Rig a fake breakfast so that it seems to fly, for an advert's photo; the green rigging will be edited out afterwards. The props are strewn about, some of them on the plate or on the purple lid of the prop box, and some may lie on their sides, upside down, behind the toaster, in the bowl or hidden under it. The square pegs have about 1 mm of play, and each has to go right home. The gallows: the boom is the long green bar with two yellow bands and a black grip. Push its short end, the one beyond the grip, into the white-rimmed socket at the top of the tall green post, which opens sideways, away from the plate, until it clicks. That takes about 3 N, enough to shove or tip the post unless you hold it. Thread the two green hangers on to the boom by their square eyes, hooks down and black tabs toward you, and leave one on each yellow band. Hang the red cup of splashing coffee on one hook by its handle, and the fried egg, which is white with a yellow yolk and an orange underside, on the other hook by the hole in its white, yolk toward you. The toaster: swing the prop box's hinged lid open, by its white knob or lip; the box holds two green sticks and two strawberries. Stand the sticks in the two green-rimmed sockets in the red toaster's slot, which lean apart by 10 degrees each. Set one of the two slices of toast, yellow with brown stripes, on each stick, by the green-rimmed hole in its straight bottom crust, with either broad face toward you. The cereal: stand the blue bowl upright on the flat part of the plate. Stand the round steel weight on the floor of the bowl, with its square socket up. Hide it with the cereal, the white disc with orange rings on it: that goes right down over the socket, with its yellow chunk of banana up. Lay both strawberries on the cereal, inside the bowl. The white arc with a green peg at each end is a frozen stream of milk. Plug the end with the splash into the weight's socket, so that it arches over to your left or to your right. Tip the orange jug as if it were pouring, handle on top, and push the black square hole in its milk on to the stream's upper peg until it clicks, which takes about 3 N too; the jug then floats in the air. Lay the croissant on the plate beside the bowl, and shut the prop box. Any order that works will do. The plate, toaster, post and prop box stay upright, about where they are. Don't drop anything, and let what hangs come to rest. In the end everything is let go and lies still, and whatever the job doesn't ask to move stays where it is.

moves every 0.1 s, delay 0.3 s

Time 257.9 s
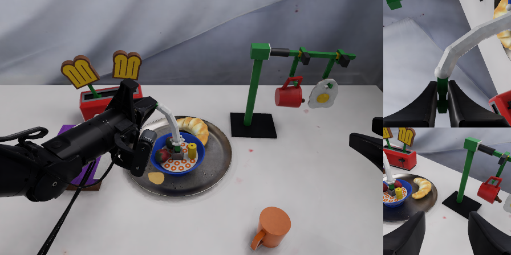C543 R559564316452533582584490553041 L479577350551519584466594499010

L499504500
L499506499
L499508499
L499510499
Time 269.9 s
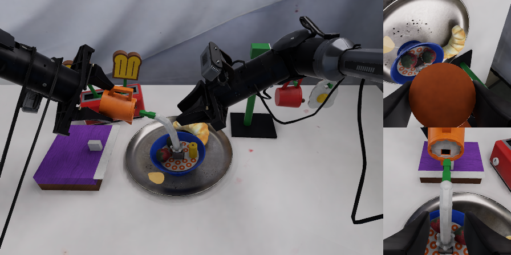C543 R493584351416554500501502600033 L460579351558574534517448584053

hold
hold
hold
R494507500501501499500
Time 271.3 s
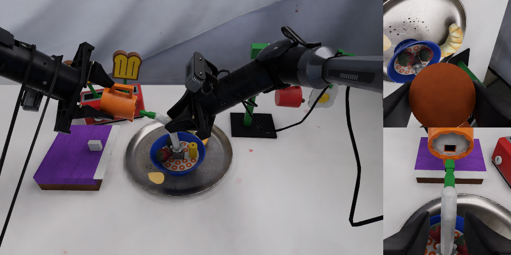C543 R487589350418556503503499600033 L460578351559573535517447583053

R497512502
R498510502
R499508502
R500507502
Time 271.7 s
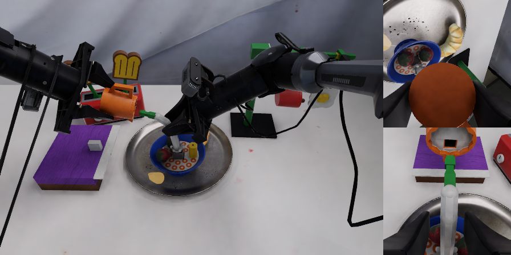C543 R485591350418557503503499600033 L460578351559573535517447583053

R500507501
R500508502
R500507501
R500505500
R500503500
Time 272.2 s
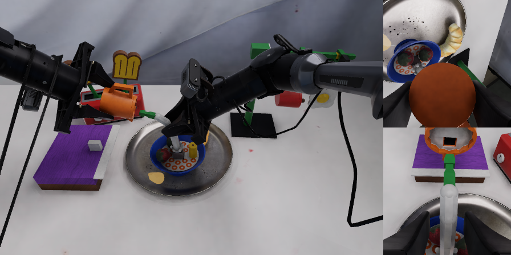C543 R485592350417556503504499600033 L460578351559573535517447583053

hold
hold
hold
hold
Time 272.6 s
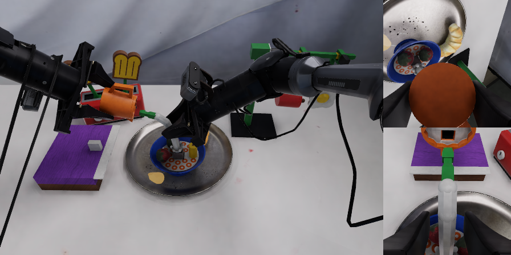C543 R485593351418556503504500600033 L460578351559573535517447583053

R500500500500500500467 L503501500
R500500500500500500467 L506503500500501499490
R500500500500500500482 L508504500500502498490
R500500500500500500486 L509505500500503498490
R500500500500500500486 L509507500500502498490
R500499500500500500486 L506508500
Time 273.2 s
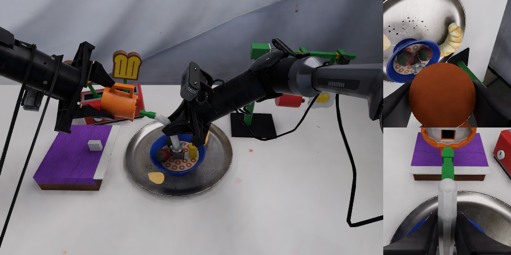C543 R485593351418556503504500600014 L461577351559572535517446583053

L503509500
L502510499
L501510498
L501510498497500500490
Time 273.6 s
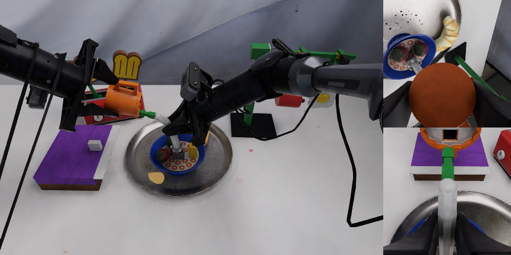C543 R485593351418556503504500600014 L463576352561570536517444581053

L501511498497500500490
L501509499
L501506499
L501502499
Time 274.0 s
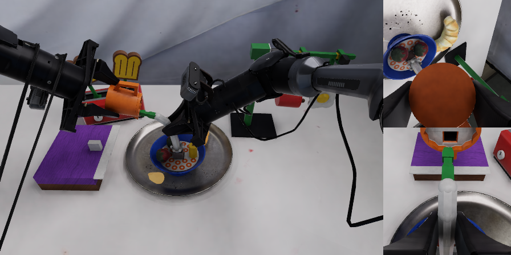C543 R485593351418556503504500600015 L463577352561571535517445582053

hold
hold
hold
L501499501
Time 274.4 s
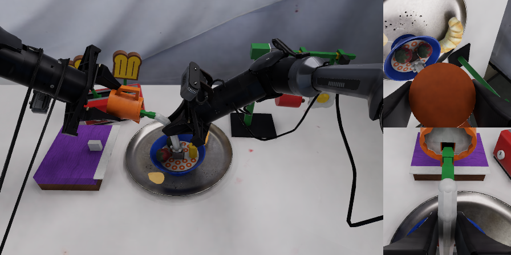C543 R485593351418556503504500600015 L463579351561571534518446582053

L503500501
L504500501
L504501501
L503501500
L503501500
L505502500
L507502500
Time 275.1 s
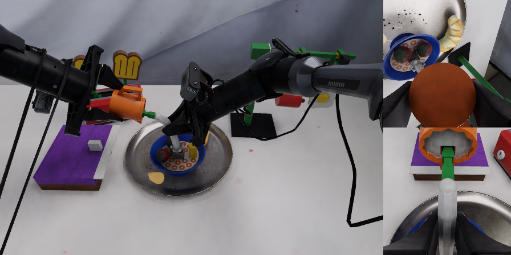C543 R485593351418556503504500600015 L465579351561571534518446582053

L505502500
L504501500
L502501500
hold
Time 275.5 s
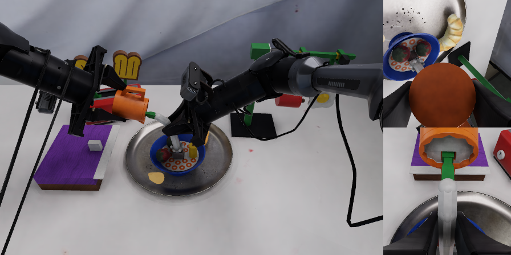C543 R485593351418556503504500600015 L466579351561571534519445582053

hold
hold
R499499499 L509503499
R497498498501499501490 L517505497499501499490
R495497497 L518505496499502500490
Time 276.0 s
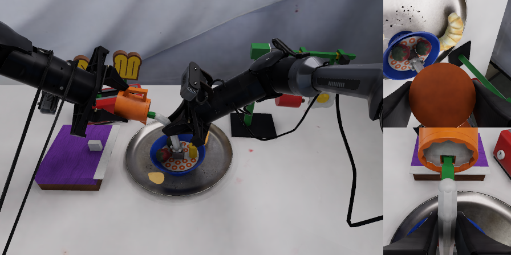C543 R485593351418556503504500600015 L467580351561571534518446582053

R493496495 L517504494498503500490
R492495494502498501490 L514503493498503499490
R491495493502497501490 L514503491498504499490
R491495493502498501490 L514503491498505500490
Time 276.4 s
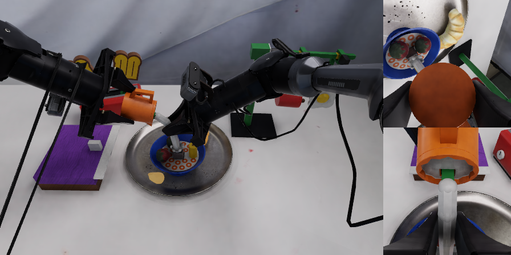C543 R485593351418556503505500600015 L470581351561571534518446582053

R491495493502498501490 L513503492498505500490
R491495493502497501490 L513503492498504499490
R491495493502497501490 L513503492498504499490
R493496495501498501490 L509502494499503500490
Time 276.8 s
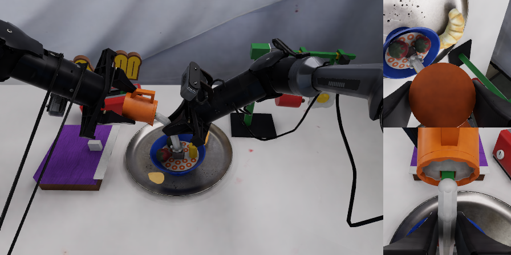C543 R485593351418557504505500600015 L470581351561571534518446582053

R496498496 L507501495
R497499497 L505500497499502499490
R499500498501499500490 L502499498
R499500498 L502499498
R500500499 L500499499500501500490
R502501500500500500490 L497498501500500500490
R502501501 L496498502
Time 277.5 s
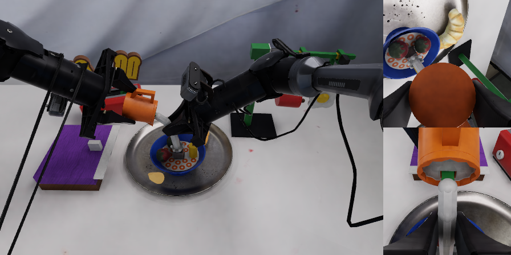C543 R485593351418557504505500600015 L470581351561571534518446582053

R502501501 L497498501
R502501501 L498498500
R502501501 L498498500
R502501500 L498498500
R502501501 L498498501
R502501501 L498498501
R502501501 L499498501
R502501501
R502501501
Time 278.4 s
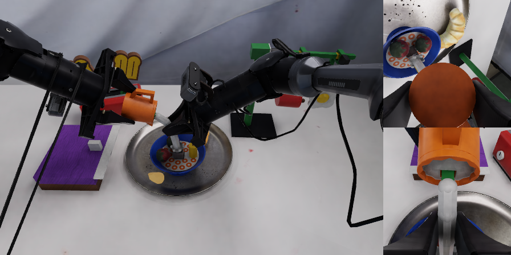C543 R485593351418557504504499600015 L470581351562572533518446582053

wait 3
R501501500499501500540 L499499500501499500540
R500501499499500500540 L499499500501499500540
R500501499499500500536 L500500500501499500538
R501500500500500500516 L500500500500500500519
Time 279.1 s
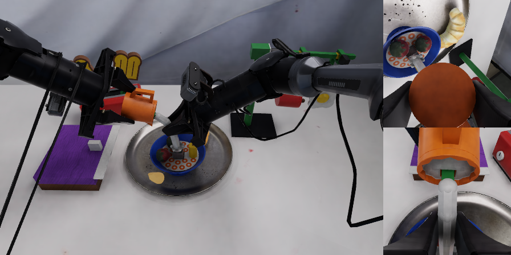C543 R485593351417556504504499600023 L470580351562571533518446583059

R508495500 L495494496500500500505
R515490500 L490488493
R522485500 L485483489
R526482501 L483483486
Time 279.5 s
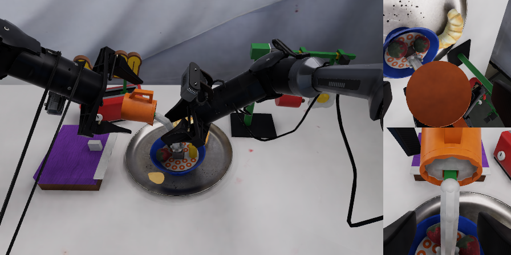C543 R485593350417556503504500600059 L469580352561571534517446582097

R528483500501501498500 L481486484499501502500
R528486499501502497500 L479489484500501504500
R547486499500511491500 L465497479506497511500
R566485498500519486500 L451505473511494518500
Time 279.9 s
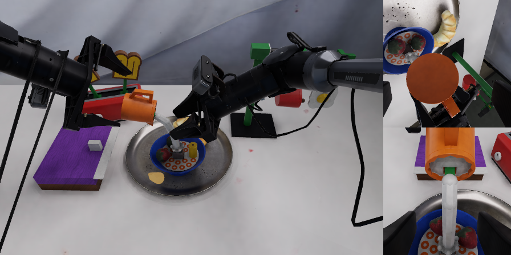C543 R490589350417555503504501600059 L464573350561570537516444581097

R580485497501526483500 L436513465516492527500
R585486496503530482500 L428515464521491532500
R585489491504532483500 L426516459523492536500
R585491487505532484500 L427517455524493538500
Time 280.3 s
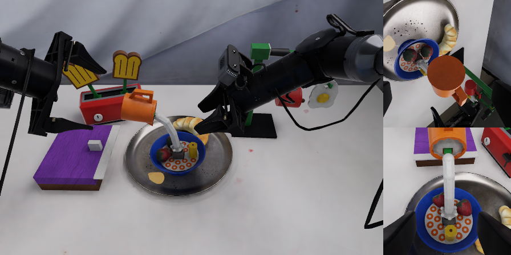C543 R506584348423563512515500599059 L453570343551573545519439577097

R584492481506532485500 L440515459520495535500
R583492478508533486500 L452513464517497531500
R581493473510533487500 L471508479510499520500
R580494469512532487500 L486505491505500511500
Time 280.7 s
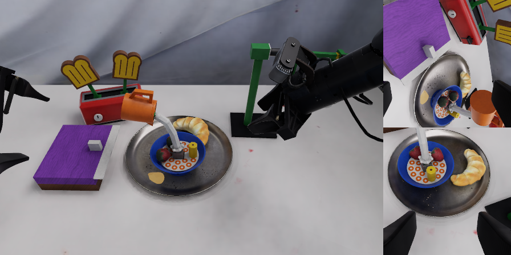C543 R532579342443574536546492589059 L429574328518571568536431562097

R577495464514532488500 L495503498501501505500
R575496461516532488500 L497504499
R562497465516528490500 L498505498
R551497470515523491500 L498505498
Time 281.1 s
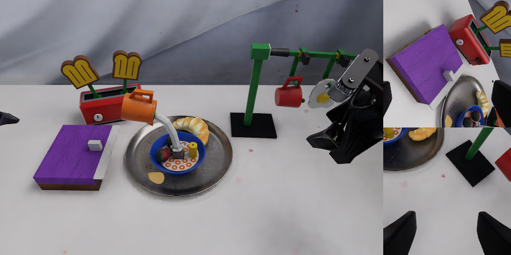C543 R561578329474575560574475563059 L421575322503564577549432555097

R532495484511514494500 L499504499
R518494495507508496500 L499503500
R509493502505504497500
R507493504504502498500
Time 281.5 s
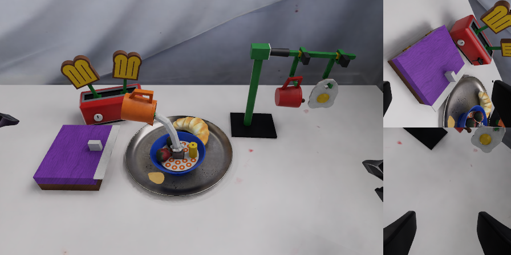C543 R576579318497569573584462540059 L420576321503564577550433555097

R505494504503501498500
R504494504503501498500
R503495503503501499500
R502496503
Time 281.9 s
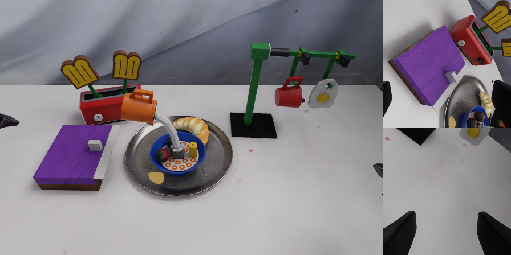C543 R578578317501567574585460535059 L420576321502564577551433554097

R501497501
hold
hold
hold
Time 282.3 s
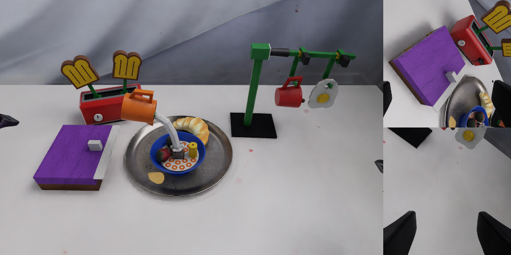C543 R579577317502565576585459533059 L420576321502564577551433554097

hold
hold
hold
hold
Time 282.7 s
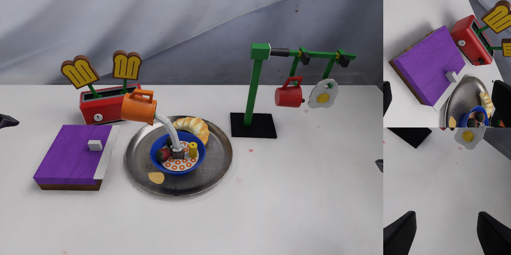C543 R579577317502565576584458533059 L420576321502564577551433554097

hold
hold
hold
hold
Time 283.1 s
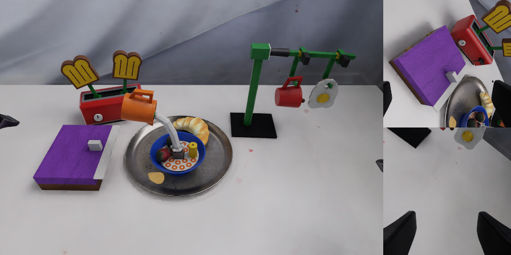C543 R579577317502565576584458533059 L420577321502564576551433555097

hold
hold
hold
hold
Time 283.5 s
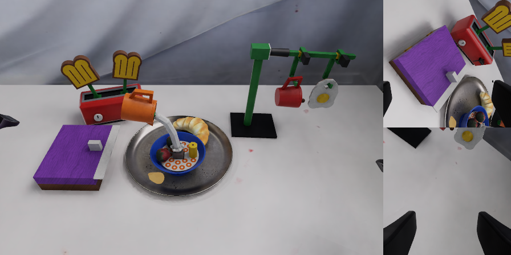C543 R579577317502565576584458533059 L420577321502564576551433555097

hold
hold
